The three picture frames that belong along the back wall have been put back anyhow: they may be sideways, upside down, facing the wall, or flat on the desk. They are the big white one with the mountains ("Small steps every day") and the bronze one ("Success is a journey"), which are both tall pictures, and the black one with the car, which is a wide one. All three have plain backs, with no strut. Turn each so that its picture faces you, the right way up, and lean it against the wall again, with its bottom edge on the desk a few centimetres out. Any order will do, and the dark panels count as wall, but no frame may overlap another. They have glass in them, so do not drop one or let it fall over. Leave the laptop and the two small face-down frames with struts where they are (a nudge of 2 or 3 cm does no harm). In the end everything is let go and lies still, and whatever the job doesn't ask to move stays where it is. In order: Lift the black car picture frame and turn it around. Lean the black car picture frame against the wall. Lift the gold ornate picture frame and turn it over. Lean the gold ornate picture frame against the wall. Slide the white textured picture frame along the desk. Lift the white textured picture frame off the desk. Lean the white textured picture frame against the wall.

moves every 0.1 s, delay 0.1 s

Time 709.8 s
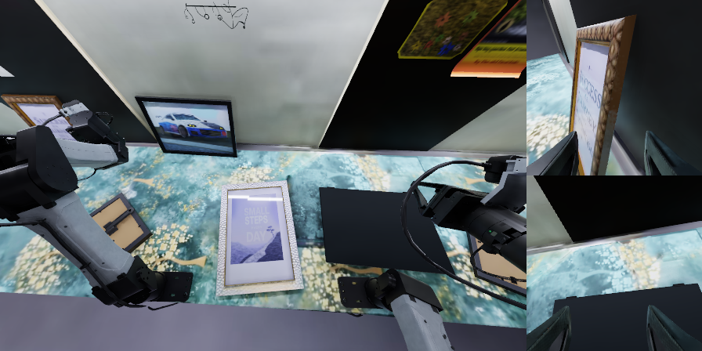C561 R585578286504557582598511487059 L331600354411502546546517587051

R499506497497500502500 L509496487
R498506497497500502500 L510495488
R499506497497500502500 L509494489
R498506497497500502500 L507495490
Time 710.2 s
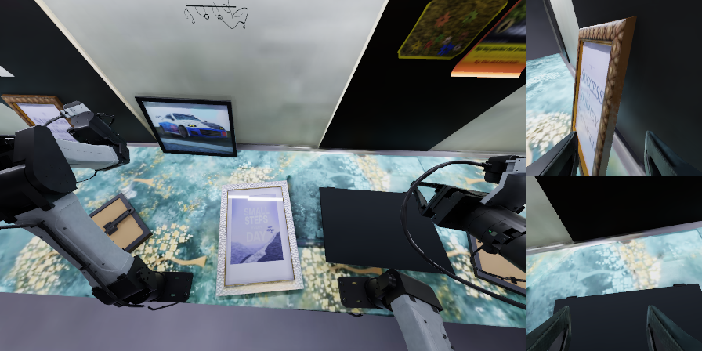C561 R585578286504557582598512487059 L334600353411502546546517587051

R498506497497500502500 L504496490
R498506497497500502500 L502497491
R498506497497500502500 L502498492
R499506497497500502500 L502498492
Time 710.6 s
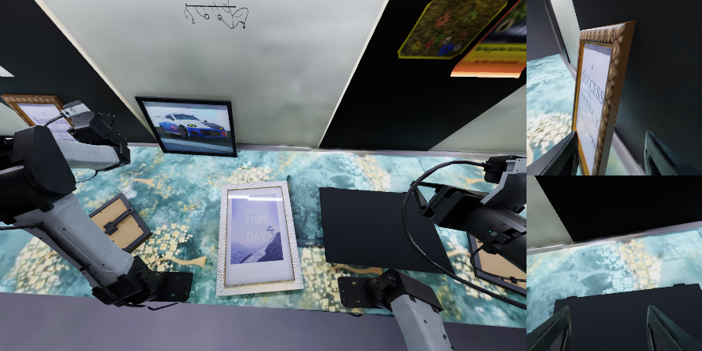C561 R585578286504557582598512487059 L334599352411502546546516587051

R499506497497500501500 L502498492
R498506497497500501500 L502498492
R498506497497500501500 L502498492
R499506497497501501500 L502498492
R500506497497501501500 L501498494
R500506497497501501500 L501501496
R499506497497501501500 L501505498
